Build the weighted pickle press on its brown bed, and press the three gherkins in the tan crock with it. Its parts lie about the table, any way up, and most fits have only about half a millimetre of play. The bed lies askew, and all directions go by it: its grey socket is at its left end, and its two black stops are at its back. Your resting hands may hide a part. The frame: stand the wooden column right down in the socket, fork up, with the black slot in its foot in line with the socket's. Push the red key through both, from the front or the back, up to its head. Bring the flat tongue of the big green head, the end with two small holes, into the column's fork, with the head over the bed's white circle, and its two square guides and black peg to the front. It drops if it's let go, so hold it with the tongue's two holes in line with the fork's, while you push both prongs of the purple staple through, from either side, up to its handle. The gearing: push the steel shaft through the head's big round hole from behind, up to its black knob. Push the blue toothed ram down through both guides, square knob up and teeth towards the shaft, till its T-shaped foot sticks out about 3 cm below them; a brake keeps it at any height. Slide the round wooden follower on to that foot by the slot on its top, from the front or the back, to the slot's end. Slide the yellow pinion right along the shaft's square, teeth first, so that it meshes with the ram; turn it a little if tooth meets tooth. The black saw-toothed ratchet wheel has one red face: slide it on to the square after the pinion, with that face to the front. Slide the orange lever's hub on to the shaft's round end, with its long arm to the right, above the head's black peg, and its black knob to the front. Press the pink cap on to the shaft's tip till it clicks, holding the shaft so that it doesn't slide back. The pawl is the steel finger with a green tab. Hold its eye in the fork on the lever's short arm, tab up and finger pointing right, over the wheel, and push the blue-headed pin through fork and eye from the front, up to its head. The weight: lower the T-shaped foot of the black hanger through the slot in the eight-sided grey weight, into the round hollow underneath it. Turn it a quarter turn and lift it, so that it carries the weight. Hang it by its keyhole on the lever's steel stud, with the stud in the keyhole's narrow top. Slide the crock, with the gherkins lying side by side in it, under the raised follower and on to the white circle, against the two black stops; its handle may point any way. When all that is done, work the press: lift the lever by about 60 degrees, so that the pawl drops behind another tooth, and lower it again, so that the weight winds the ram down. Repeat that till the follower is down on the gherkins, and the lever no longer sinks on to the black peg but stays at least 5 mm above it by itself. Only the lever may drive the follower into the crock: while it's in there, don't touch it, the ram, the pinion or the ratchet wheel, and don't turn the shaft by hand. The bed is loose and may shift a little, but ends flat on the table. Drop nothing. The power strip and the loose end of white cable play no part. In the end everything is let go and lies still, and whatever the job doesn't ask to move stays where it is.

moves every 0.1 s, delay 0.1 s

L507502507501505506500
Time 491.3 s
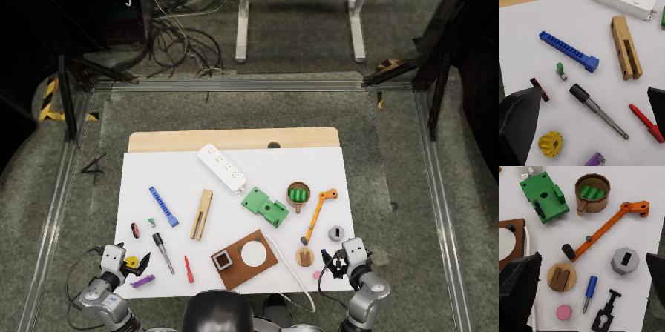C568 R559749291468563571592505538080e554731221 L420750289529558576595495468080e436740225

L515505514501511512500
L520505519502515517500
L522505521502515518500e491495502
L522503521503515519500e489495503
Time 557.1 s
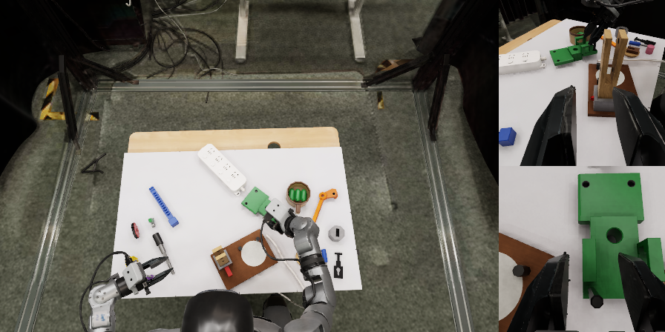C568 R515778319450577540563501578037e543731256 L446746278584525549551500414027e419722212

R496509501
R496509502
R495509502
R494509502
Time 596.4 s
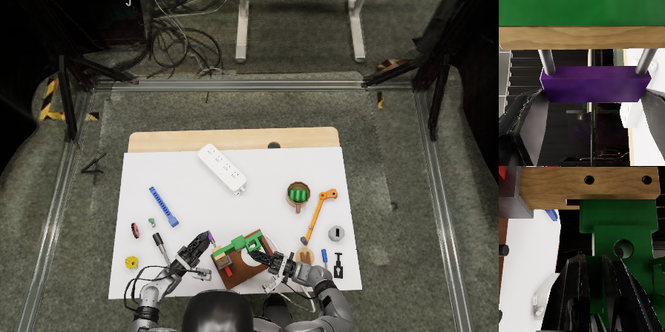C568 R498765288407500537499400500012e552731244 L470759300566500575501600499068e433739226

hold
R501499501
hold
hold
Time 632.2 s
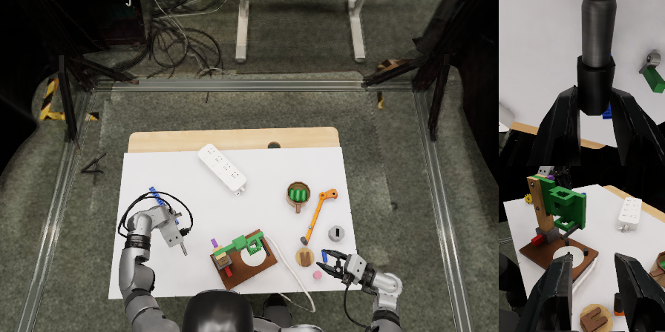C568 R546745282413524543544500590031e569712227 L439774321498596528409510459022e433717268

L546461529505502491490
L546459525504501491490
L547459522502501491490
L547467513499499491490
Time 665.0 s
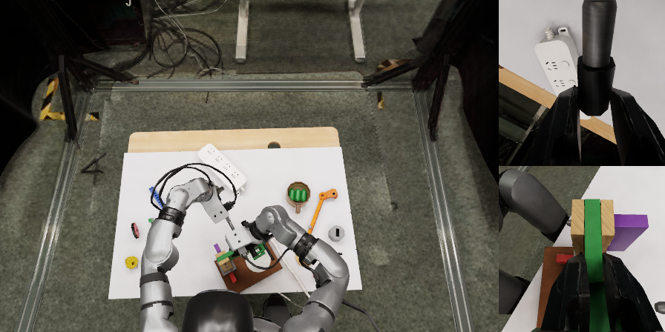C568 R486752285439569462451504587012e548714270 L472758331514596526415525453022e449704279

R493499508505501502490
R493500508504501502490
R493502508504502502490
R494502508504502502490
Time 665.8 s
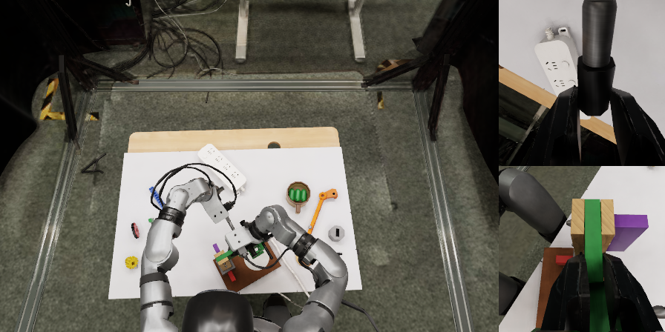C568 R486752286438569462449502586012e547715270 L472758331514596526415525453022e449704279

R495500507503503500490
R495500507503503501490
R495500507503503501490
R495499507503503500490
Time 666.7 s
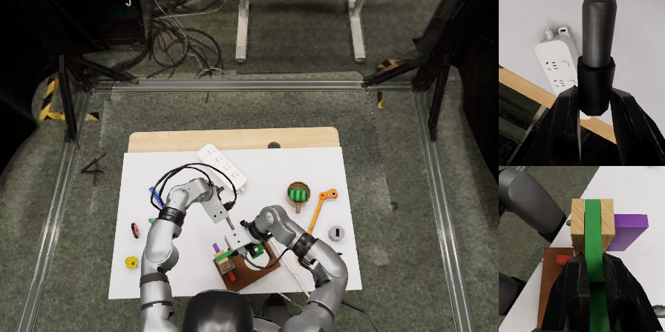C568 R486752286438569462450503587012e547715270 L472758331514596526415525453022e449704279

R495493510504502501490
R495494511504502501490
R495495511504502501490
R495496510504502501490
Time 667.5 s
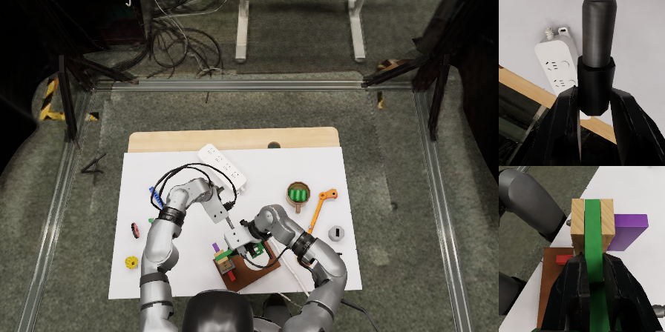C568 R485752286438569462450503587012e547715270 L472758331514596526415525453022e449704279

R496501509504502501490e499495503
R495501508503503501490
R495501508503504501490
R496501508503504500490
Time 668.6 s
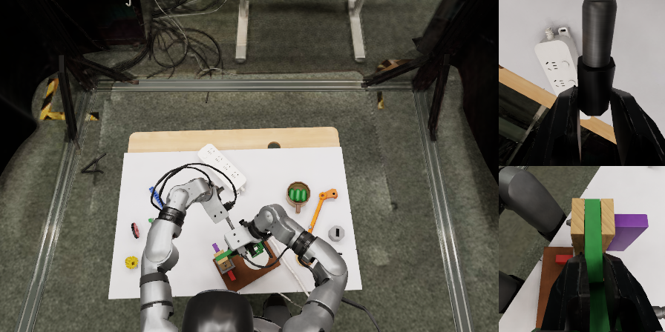C568 R486752286439569462449502586012e547714271 L472758331514596526415525453022e449704279

R495493510503503501490
R494493513503503501490
R492492514503503501490
R491491516504503501490
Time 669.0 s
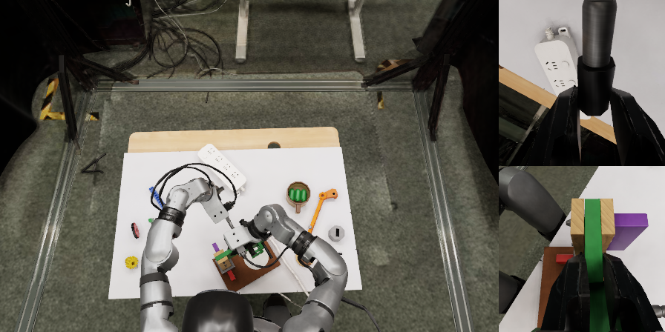C568 R485752287439570462450503586012e546713271 L472758331514596526415525453022e449704279

R491491516504503502490
R492491516504502502490
R491492516504502502490
R492492515505502502490
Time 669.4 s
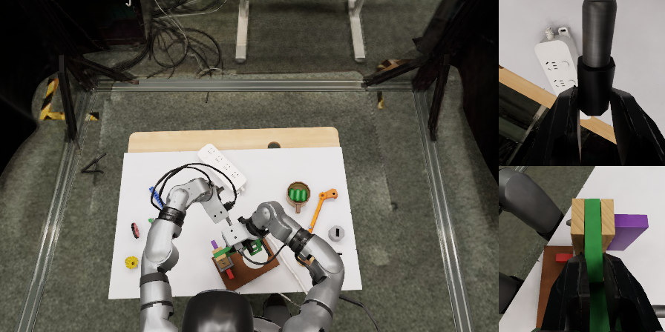C568 R484752289440570462451505587012e544713272 L472758331514596526415525453022e449704279

R492493513505502503490
R493495512505502503490
R493496511505501502490
R494497510505502502490
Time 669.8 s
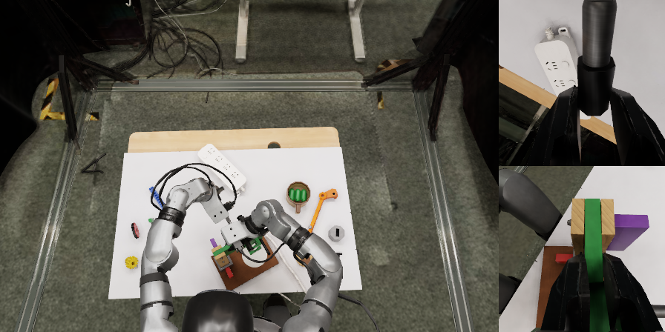C568 R484752289439569462450504587012e544713273 L472758331514596526415525453022e449704279

R494498509505502502490
R496499507505502502490
R497500505504502502490
R498500504504502501490e504495501
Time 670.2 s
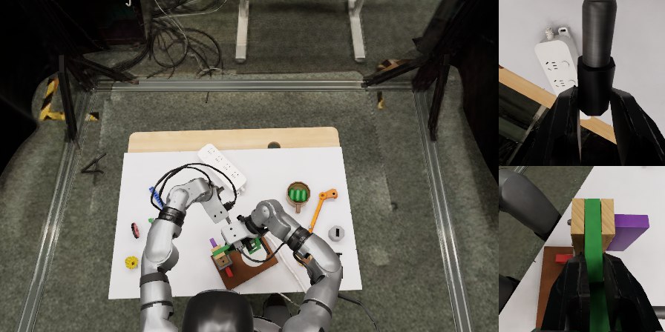C568 R484752289438569462450503586012e544713272 L472758331514596526415525453022e449704279

R498500503504502501490e504495500
R498500504503503500490
R497500505502503500490
R498500505502502500490
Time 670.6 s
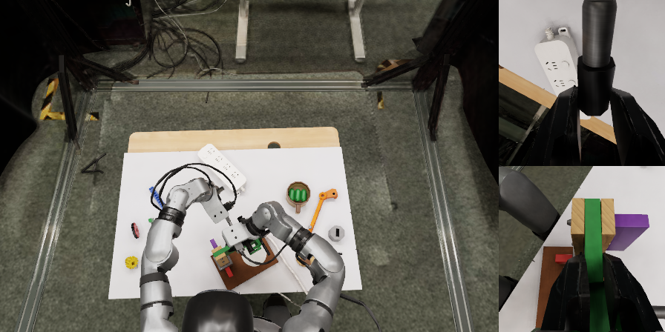C568 R484752289438570463450501587012e545712272 L472758331514596526415525453022e449704279

R498500506502502500490
R498500505502502500490
R498500506502502500490
R498500506502502500490
R498500505502502500490
R498499504502502500514
R499498503502502500500
R499497502502501501514
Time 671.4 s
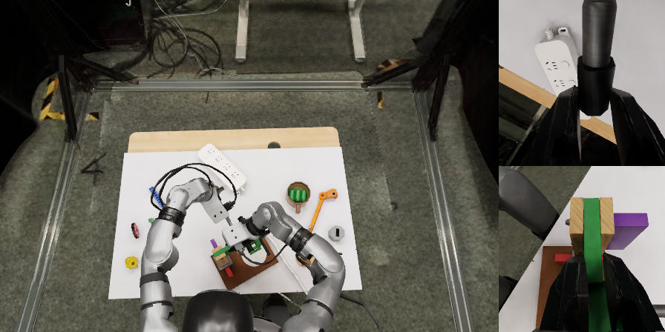C568 R484753290438570466453501588023e545712272 L472758331514596526415525453022e449704279

R498496500502499501505
R497497501
R497496501
R498497501
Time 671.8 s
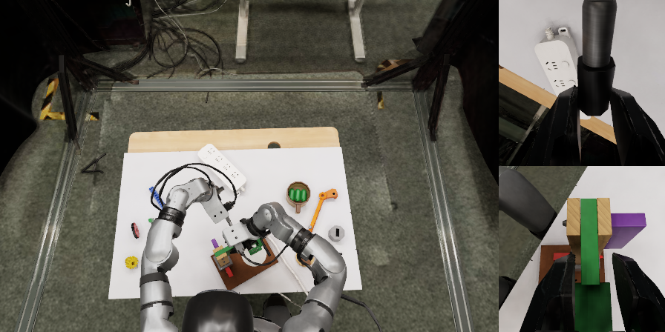C568 R484753289437570466452500588027e546712272 L472758331514596526415525453022e449704279

R498497501
R502486503
R506474505
R519472503501506505500
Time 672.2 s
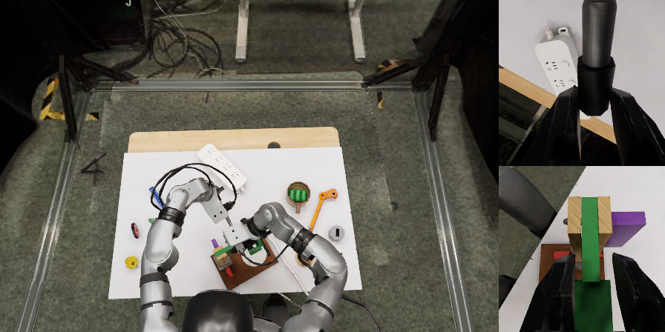C568 R486750290438571467453500588027e549711270 L472758331514596526415525453022e449704279

R527477499501511509500
R523485497501510509500
R519487496502510511500
R524490496502512512500
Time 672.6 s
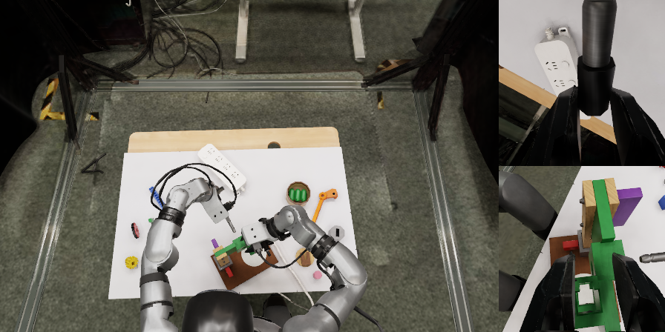C568 R496747289429566474465499594027e558709264 L472758331514596526415525453022e449704279

R521492498502511510500
R519489499504511511500
R524490498504513512500
R523492499503511509500
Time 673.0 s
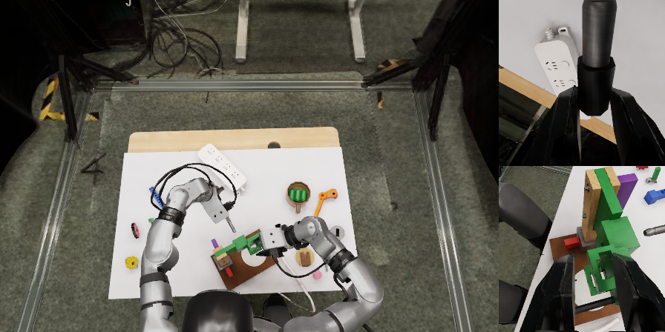C568 R507748287421559486481498598027e565708254 L472758331514596526415525453022e449704279

R521489501504511511500
R526491501504513511500
R525494501502512508500
R525491502504512509500e505500478 L501501499
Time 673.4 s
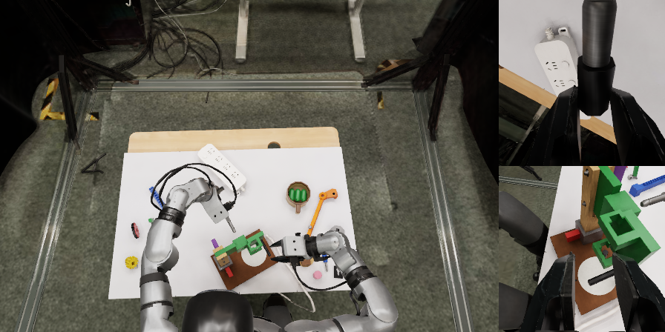C568 R516747285414551498495496600027e570706244 L472758331514596526415525453022e449704279

R530492501503515511500e504502476 L502502497500499499490
R527494502503513508500 L502502497
R528491504504513509500 L501503497500499498490
R533493501503514509500 L503503496501499497490
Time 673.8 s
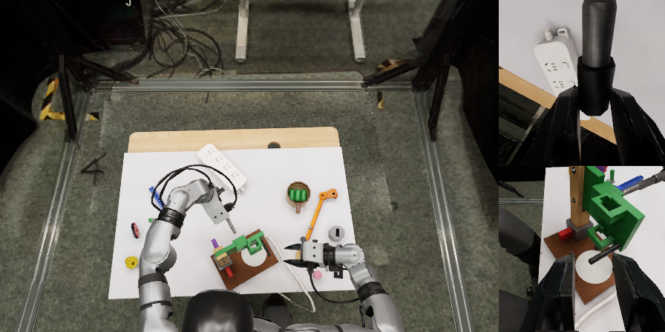C568 R524746284410543511510495599027e571706237 L473758330514595526415525453022e447705278

R529495500502512508500 L501503497
R527494502503512507500 L503502497
R527496500502512507500 L504502497
R529498498501513507500 L503503497500499498490
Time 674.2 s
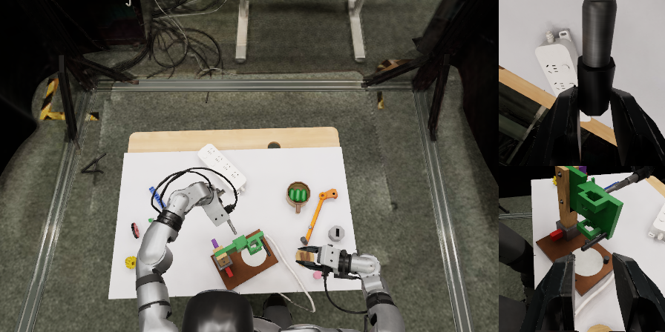C568 R534746283410535524525497597027e571707233 L474759329515595527416527453022e445706278

R520497501502509505500 L501502498
R517497501502508504500
R516498500501507504500
R517499499500508504500
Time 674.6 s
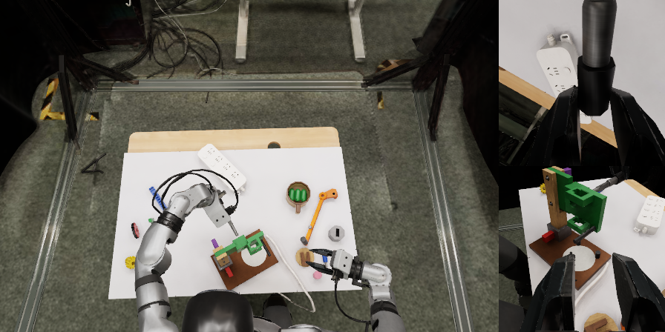C568 R540746282410529533534498594027e571708230 L474760329516595528416528453022e445707277

R515499500501507503500
R513499500501506502500
R512499500501505502500
R511500499500505502500
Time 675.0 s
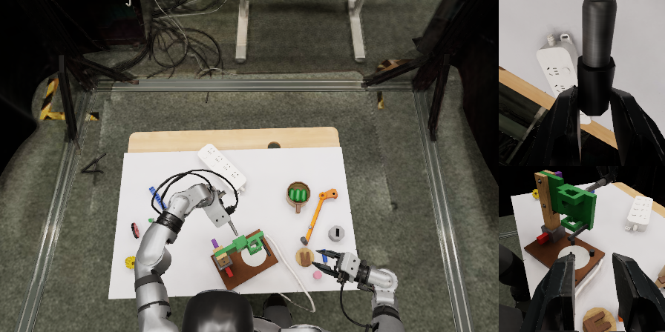C568 R544745282411526538539499592027e570710229 L474760329516595528417528453022e444707277

R511500499500505502500
R510500499500504502500
R508500500500503501500
R505500500
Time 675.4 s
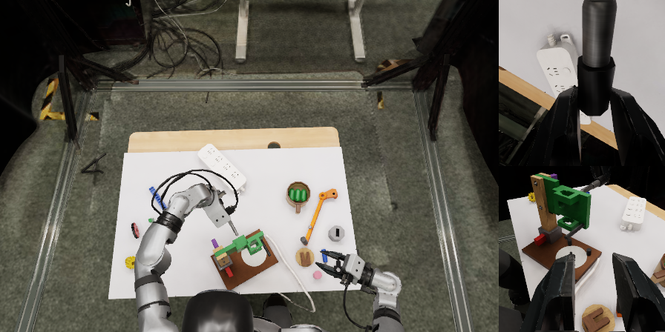C568 R546745282412524541542500591027e570710229 L474760329517595528417528452022e444707277

R504499501
R503499501
R503499500
R503499500
R503499500
R503499501
R503499501
R502500500
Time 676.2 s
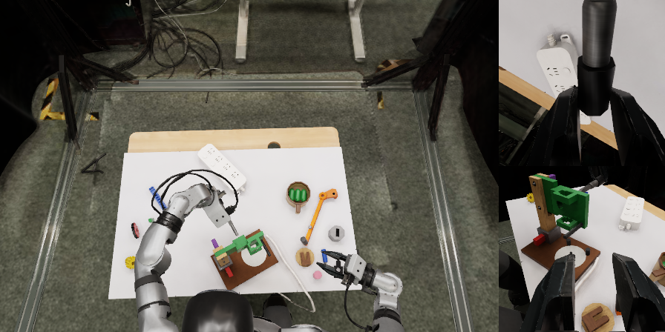C568 R546745282412524542543500590027e570710228 L474760329517595528417528452022e444707277

R502500500
R502500500
R502500500
R502500500
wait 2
L501501499
L501502498499500501490
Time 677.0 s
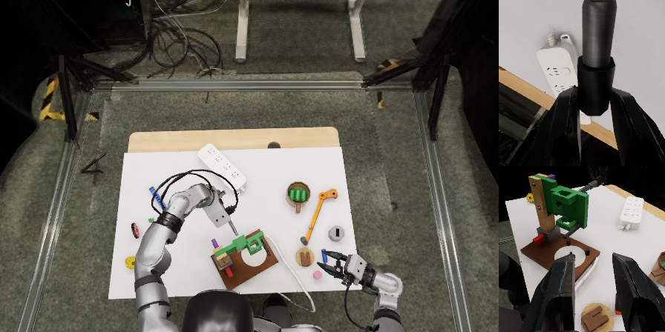C568 R547745282412524542543500590027e570710228 L474760329517595528417528452022e444707277

L502502497499501502490
L503502497499501503490
L504501495
L505501494
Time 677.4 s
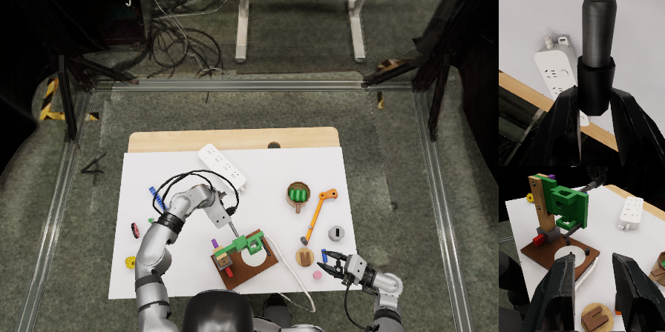C568 R547745282412524542543500590027e570710228 L474761328515595526416526452022e444707277

L504500494
L504500494
L504500494
L504500495
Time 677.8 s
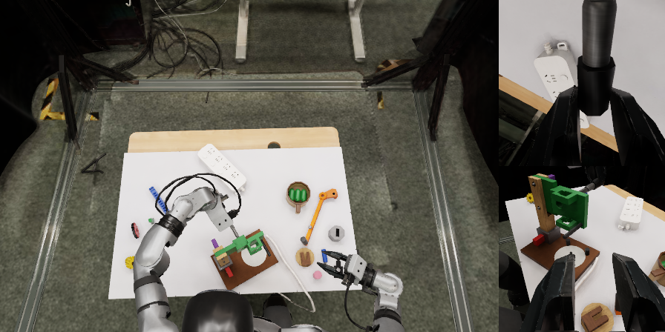C568 R547745282412524542543500590027e570710228 L476761326514596526416525453022e443708276

L504499495
L504498494
L504499495
L505499495
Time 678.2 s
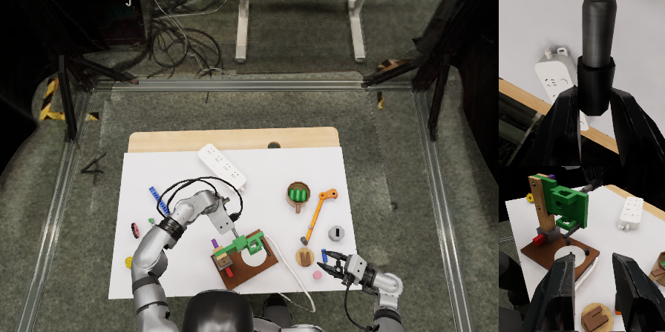C568 R547745282412524542543500590027e570710228 L477761324514596526416525453022e442709276

L505499495
L504499495
L504499495
L504499494
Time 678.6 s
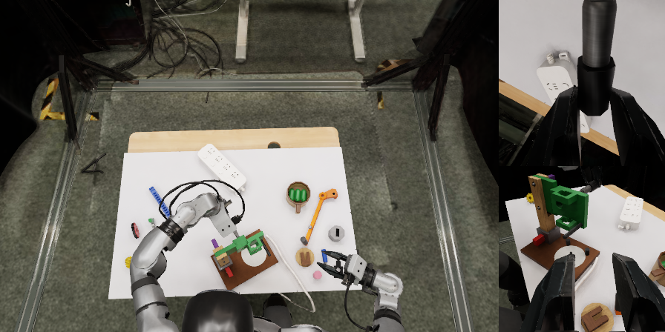C568 R547745282412524542543500590027e570710228 L478761322514596526416525453022e441710275

L504499495
L503498498
hold
hold
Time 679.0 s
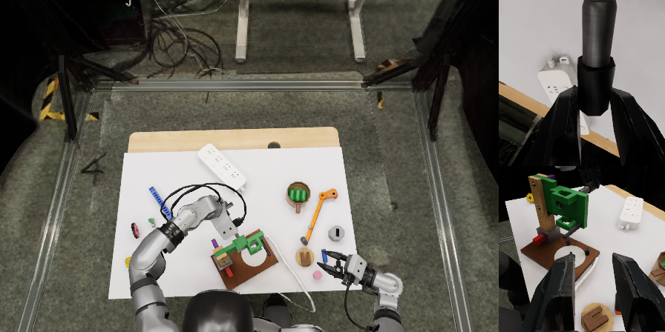C568 R547745282412524542543500590027e570710228 L479761320514596526416525453022e440710275

hold
L502499499
L502499497
L503500495
L502500496
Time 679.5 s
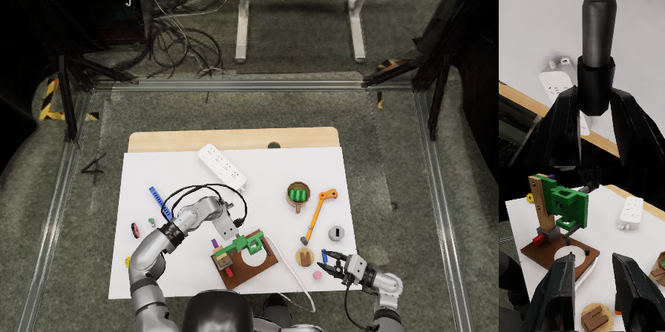C568 R547745282412524542543500590027e570710228 L479761319515596526416526453022e440710275

L503500495
L503500495
L503500495
L503499495
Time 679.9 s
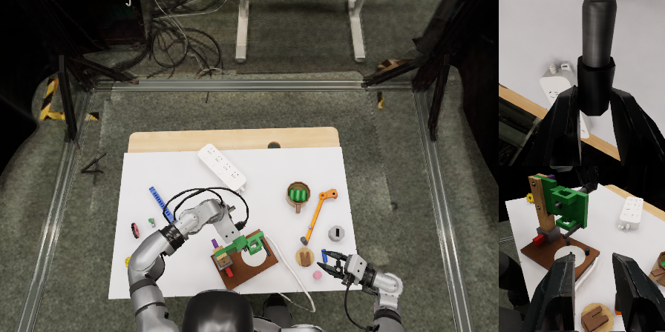C568 R547745282412524542543500590027e570710228 L481761317515596525416526452022e439711274

L502499495
L502499496
L503500496
L503500496
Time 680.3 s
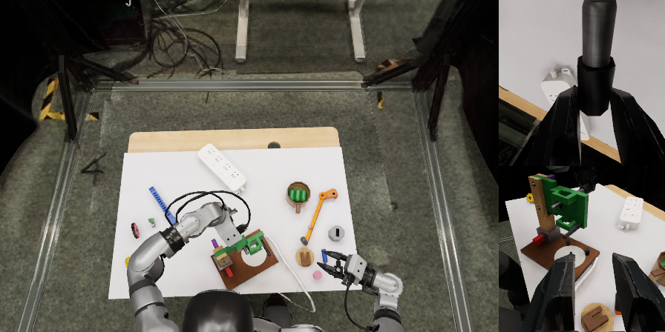C568 R547745282412524542543500590027e570710228 L482761315515596525416526452022e439712274

L502500496
L503499496
L503500495
L502500496
